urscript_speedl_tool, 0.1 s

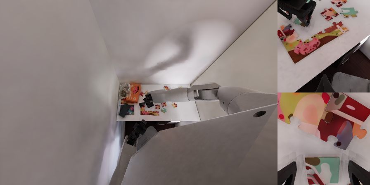R 101 960 318, 0 100 -1, -43 1 90, 66. L 44 847 104, 47 63 62, 79 1 -61, 0. Base. Head -38 65. Camera 983, 0 90 44, 100 0 0

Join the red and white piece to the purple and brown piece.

speedl(in_tool([-0.034, 0.046, -0.066, 0.23, -0.08, -0.82]), a=5) # right
rq_move(66) # right
speedl(in_tool([0.000, 0.000, 0.000, 0.00, 0.00, 0.00]), a=5) # left
rq_move(255) # left
set_base([0.000, 0.000, -0.01])
set_head([0.00, 0.00])
